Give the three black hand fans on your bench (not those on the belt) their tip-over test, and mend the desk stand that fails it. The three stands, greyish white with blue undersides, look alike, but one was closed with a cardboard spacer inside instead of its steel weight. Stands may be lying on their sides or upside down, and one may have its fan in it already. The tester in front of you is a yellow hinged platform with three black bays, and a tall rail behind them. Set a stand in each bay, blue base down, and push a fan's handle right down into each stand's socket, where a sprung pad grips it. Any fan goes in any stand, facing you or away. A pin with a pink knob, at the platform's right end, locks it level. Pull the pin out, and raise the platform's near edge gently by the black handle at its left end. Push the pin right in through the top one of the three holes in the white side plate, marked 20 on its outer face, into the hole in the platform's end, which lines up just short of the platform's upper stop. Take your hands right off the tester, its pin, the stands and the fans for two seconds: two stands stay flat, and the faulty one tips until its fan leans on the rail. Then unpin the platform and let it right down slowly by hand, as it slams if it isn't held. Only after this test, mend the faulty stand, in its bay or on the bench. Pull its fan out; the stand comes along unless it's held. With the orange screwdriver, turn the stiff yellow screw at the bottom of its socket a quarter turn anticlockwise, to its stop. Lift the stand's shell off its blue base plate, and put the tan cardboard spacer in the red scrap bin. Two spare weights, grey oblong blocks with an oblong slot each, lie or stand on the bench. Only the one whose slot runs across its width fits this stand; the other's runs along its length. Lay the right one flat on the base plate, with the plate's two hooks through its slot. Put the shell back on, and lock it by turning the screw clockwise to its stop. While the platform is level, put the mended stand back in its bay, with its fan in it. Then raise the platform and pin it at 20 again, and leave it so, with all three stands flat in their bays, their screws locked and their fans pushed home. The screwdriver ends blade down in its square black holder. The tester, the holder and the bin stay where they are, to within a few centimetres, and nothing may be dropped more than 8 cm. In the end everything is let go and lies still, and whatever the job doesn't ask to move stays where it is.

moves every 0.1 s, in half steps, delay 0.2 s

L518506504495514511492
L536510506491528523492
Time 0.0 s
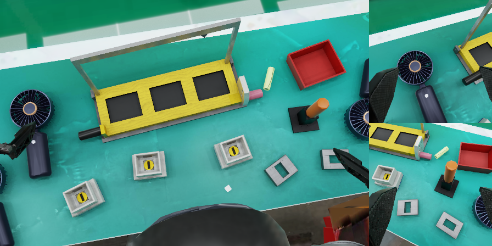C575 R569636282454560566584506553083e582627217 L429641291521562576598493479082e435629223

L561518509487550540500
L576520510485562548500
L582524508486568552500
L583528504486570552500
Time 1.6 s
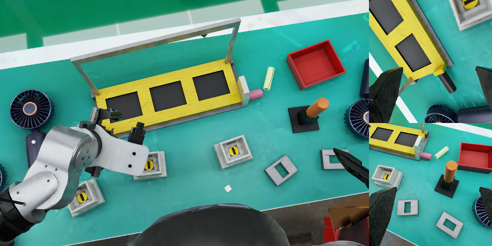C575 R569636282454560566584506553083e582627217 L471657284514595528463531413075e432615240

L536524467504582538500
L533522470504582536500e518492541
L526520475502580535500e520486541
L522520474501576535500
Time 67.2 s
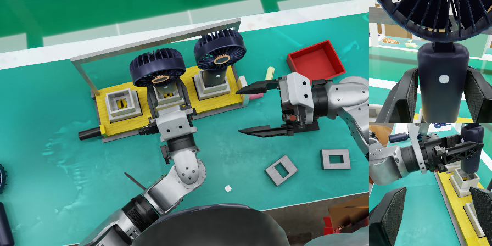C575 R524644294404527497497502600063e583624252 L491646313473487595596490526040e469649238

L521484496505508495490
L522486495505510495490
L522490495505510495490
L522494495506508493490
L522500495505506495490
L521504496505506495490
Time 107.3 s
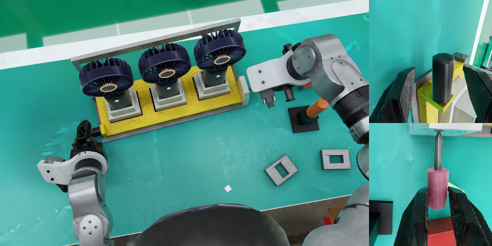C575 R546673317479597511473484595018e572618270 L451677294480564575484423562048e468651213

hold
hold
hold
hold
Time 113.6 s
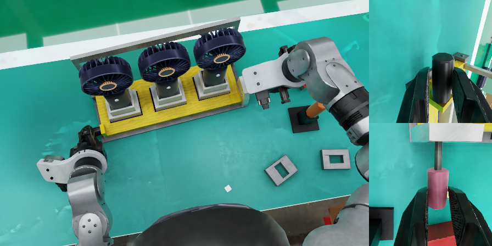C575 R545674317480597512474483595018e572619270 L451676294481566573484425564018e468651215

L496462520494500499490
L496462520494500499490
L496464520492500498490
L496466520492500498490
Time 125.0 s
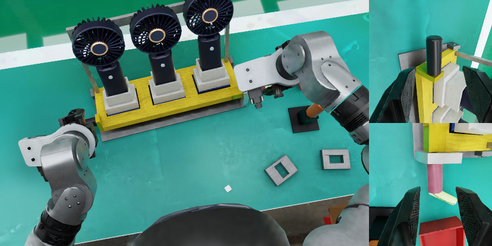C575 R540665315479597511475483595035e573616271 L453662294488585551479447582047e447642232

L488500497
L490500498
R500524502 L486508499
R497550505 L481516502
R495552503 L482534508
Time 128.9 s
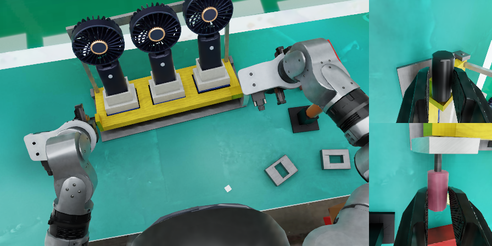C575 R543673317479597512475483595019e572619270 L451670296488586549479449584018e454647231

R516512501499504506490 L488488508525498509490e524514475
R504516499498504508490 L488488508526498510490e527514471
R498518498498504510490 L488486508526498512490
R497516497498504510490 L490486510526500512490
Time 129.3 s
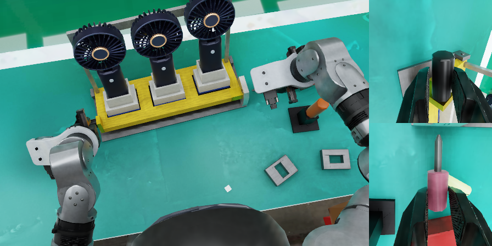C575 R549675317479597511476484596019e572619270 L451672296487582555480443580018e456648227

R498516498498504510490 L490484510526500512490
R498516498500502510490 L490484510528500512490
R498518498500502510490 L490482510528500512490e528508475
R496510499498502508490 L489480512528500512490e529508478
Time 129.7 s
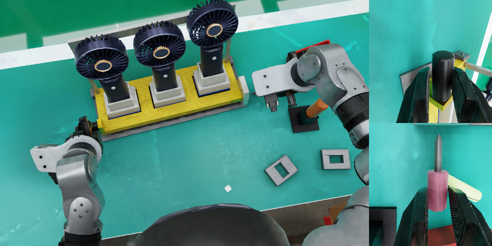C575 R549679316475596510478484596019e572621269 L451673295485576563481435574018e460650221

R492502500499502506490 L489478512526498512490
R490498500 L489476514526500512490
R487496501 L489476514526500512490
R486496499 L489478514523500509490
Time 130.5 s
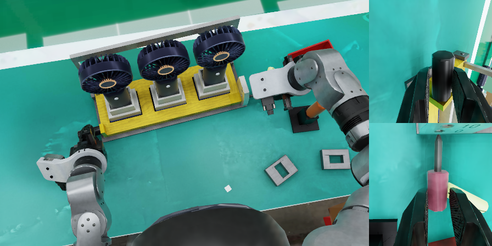C575 R547681315472596510479484596019e571622269 L452676294482565574484424563018e466651214

R492498498 L492498500501500504490
R494498499 L494498501
R494498499 L494496501
R494498499 L494496501
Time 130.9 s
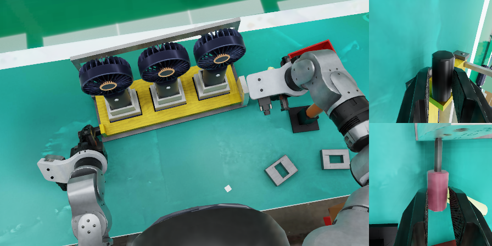C575 R545681315472596510480484597019e571622269 L452676294482564574484423562018e468651214

R496498501 L494496501
R496496501 L494496501
R496498499 L494496501
R496496499 L494496501
R496496501 L494496501
R496496499 L494496501
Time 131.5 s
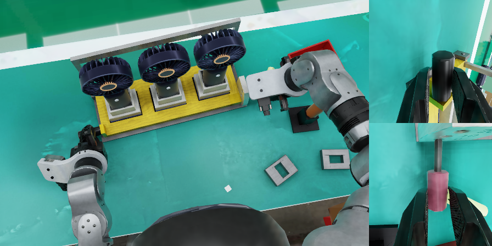C575 R545681315472595510480484597019e571623269 L452677294482564574484423562018e468651214

R496496499 L494496501
R496496499 L494496501
R496496501 L494496501
R496496501 L494496501
R484498497 L496496501502498502530
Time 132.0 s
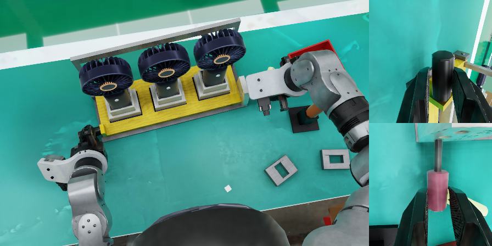C575 R545681315472595510480484597019e571623269 L452677294482564574485423563018e468651214

R473498494 L496496501502498500530
R467496493 L505488489501500496523
R463496492 L526488475494504490505
R470496496 L532482466492504490500
R470496496 L534478465492504490500
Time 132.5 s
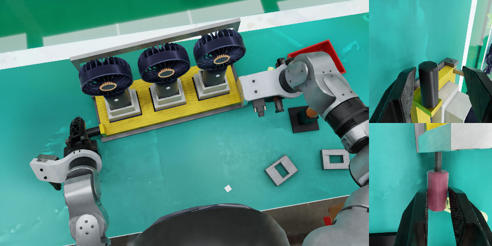C575 R542681314472596511481484597019e571623269 L448673294477560576487420559047e467651213

R476496497501496504490 L530490476494504490500
R484496499 L525504487494504490500e520502494
R486496499 L522516493492504490500e520502500
R490496498500496502490 L520518492492504492500
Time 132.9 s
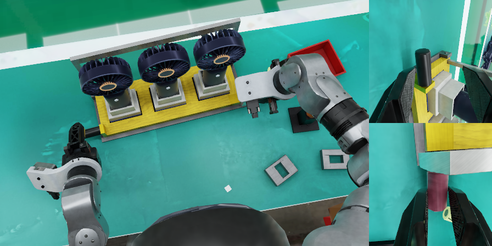C575 R540681314473596511482484597019e571623269 L450667290477560576487420559047e468650210

R490496498 L518516492492504492500
R490496498 L520516492492504490500
R488496499 L520516494494504490500
R490496500 L522518495494504490500
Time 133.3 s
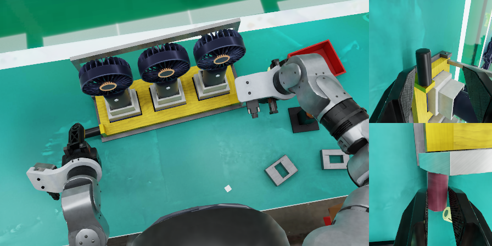C575 R540681314473596511482484597019e571623269 L450667290477561576487421559047e470650210

R490496500 L522518495494504490500
R490496500 L522518493492504490500
R490496500 L522520493492504490500
R490496500 L522520493492504490500
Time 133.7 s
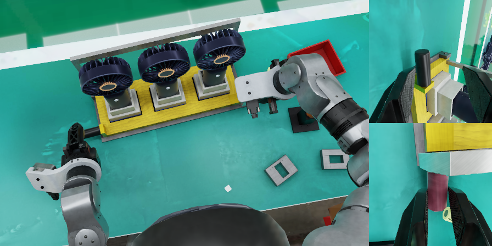C575 R540681314473596511481484597019e571623269 L450667290477560576487420559047e470650210

R490496500 L522518493492504490500
R490496500 L522518493492504490500
R490496500 L522518493492504490500
R492496500 L522518495492504490500
R492496500 L522518495492504490500
R492496500 L519516496495504493500
R492496500 L517514496495504493500
R492496500 L517514496495504493500
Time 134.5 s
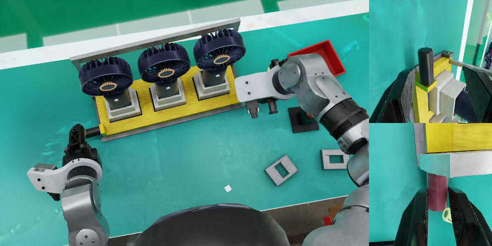C575 R540681314473596511481484597019e571623269 L450668290477562575486421560047e470650210

R492496500 L515514495495504493500
R492496500 L515514495495504493500
R494496501 L515512495495504493500
R494498501 L513512497495502493500
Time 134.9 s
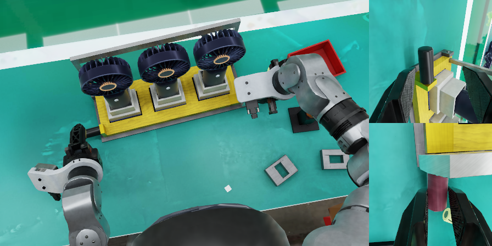C575 R540681314473596511481484597019e571623269 L451668290478562576486421560047e470650210

R495498503 L513512497495502493500
R495498503 L513512495495502493500
R496498501 L513512497495502493500
R498498502 L513512497495502493500
R497496503 L513514497495502495500
R497496503 L513514495495502495500
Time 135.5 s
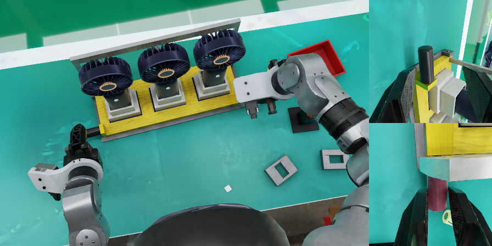C575 R539681313472596510480484597019e570624269 L451668290478562576486421560047e470650210

R498498502 L515514495495504493500
R498498502 L515512497495504493500
R498498502 L515512497495504493500
R498498502 L513512497495502493500
R498498502502500500517 L513512497495502493500
R498498502502500500517 L513512497495502493500
R502500502500502500514 L513512497495502493500
R522506503499508496500 L513512497495502495500
R524508503497508495500 L511512496495502495500
R524508503499508496500 L509508498
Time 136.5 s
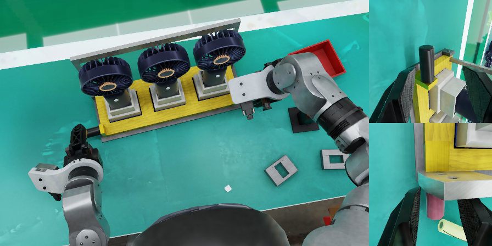C575 R536680313469595510477482596034e570624269 L451668290478562575486422560047e470650210

R524508501497508495500 L507506497
R527492500497510493500 L507506497
R533476497497510493500 L506506499
R533464497497510493500 L506506499
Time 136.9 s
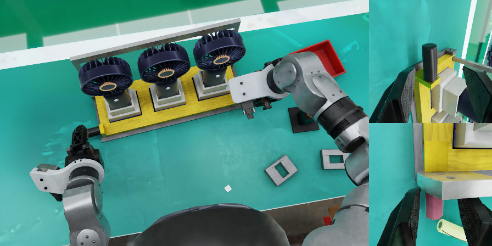C575 R536679313469594510477482596034e570623269 L452669289479563575485422561047e470650210

R535460498499510496500 L506506499
R527462490502528511500 L506504499
R524464483509546526500 L506504499
R509464475512564539500 L506504499
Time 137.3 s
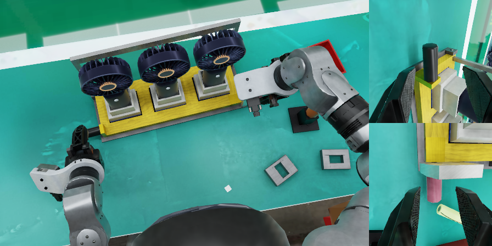C575 R538672312469594510478483596034e574621267 L452669289479563575485423562047e470650210

R497456477516572547500 L506504499
R480458487518576549500 L506504499
R474460498520578547500 L506504499
R469470510519580543500 L506504499
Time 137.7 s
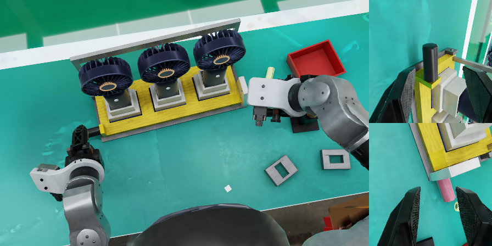C575 R536667306452583528516477596034e581623256 L452669289479563575485423562047e470650210

R470482508516580540500e438600447 L504504499
R472490508511582535500e408604451
R477496509507582532500
R485502511503580525500
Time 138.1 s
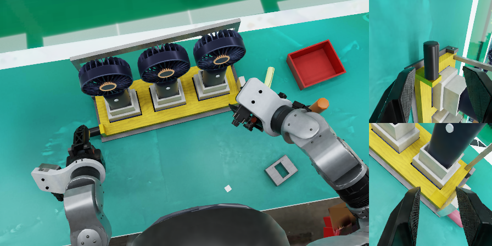C575 R524660307447560560563481575034e574637246 L452669289480564575485423562047e470650210

R486510509497576522500
R487518505493560515500
R490522506490544506500
R498526502491522496500
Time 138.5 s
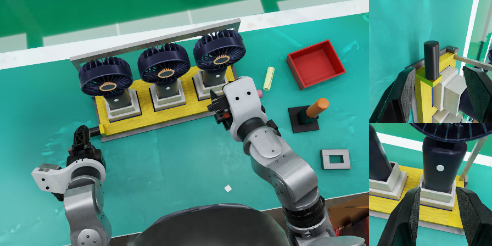C575 R518656310468547582593498537034e553649240 L452669289480564574485423562047e471650210

R497524493493508494500
R499524487493500492500
R497522485493498492500
R497524485492496492500
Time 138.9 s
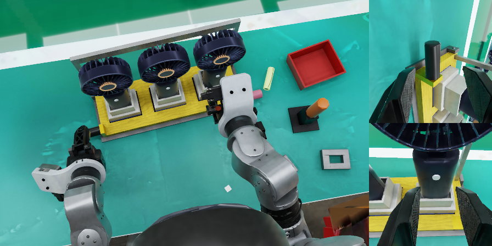C575 R518656313480546586598502522034e544650239 L452669289480564574485423562047e471650210

R497524485492496492500
R497524485492496492500
R497522485493496492500
R495522487493496492500
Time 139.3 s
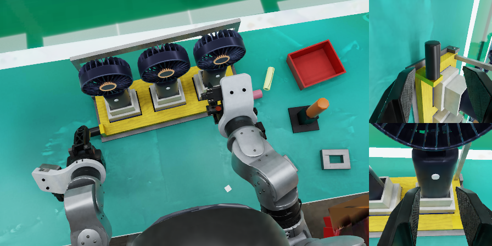C575 R518656313480546586598502522034e544650239 L452669289480564574485423562047e471650210

R495520487493498492500
R497522487493498492500
R497522485493496492500
R495522485493496492500
R493544492490496492540
R489564502488496489540
R488580508487494487527
R486580507489494485508
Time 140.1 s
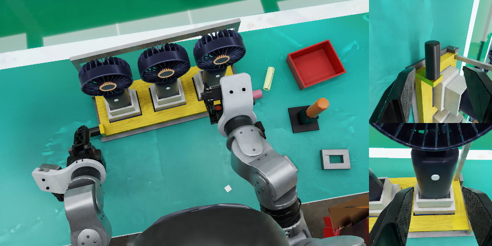C575 R518658314481547586598502521057e545650239 L452669289480564574485423562047e471650210

R488560499492494488500
R492540490494496490500
R495524487493496492500
R497522485493496492500
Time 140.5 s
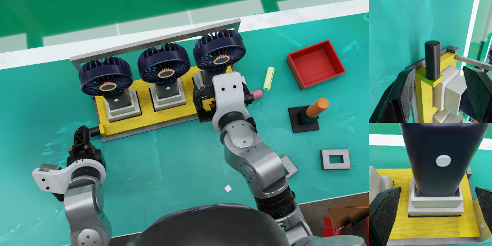C575 R516666317481550585598499522074e545650240 L452669289480564574485423562047e471650210

R494536499494496490500
R489550512493494492500
R491550512494496490500
R493546505493496492500
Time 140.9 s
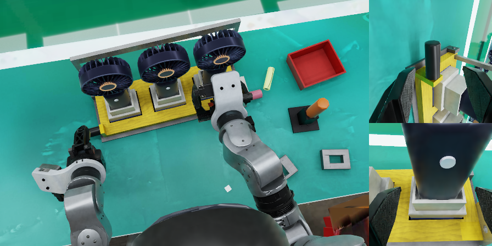C575 R515667318481550585597500522074e545650241 L452669289480564574485423562047e471650210

R499534494494498490500
R498526489493496492500
R499522487494496490500
R499522485493496492500
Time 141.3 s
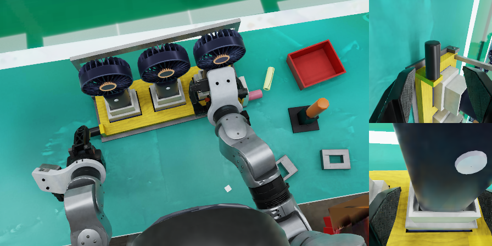C575 R514671321481550584597499523074e545650243 L452669289480564574485423562047e471650210

R499522485493496492500
R499520485493496492500
R499522485494496490500
R499522485494496490500
R497520485495496493500
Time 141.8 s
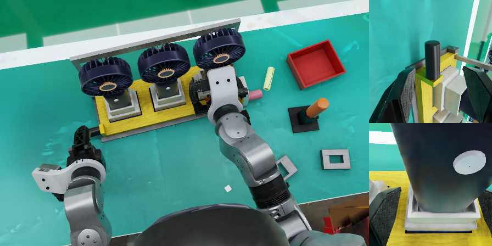C575 R515671321481550584597499523074e545650244 L452669289480564574485423562047e471650210

R497520485495496493500
R497520485495496493500
R498522483494496490500
R498522483494496490500
R499518487495498493500
